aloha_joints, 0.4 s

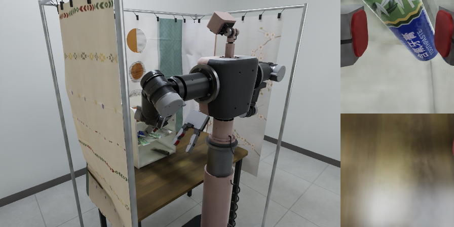R joints -86 97 90 -97 34 99 -85, 298 7 124, 0 65 -76, 100 0 0, 106. L joints -125 -109 -37 88 21 -105 -60, 477 124 204, 65 14 -75, -20 98 1, 62. Camera -596 848 805, 72 -60 -34, -64 -77 0
[-2.187, -1.895, -0.647, 1.536, 0.367, -1.836, -1.052, 0.59, -1.501, 1.695, 1.562, -1.699, 0.594, 1.727, -1.476, 1.00]

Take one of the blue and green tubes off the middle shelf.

[-2.187, -1.895, -0.648, 1.536, 0.367, -1.835, -1.052, 0.61, -1.501, 1.695, 1.562, -1.699, 0.594, 1.727, -1.476, 1.00]
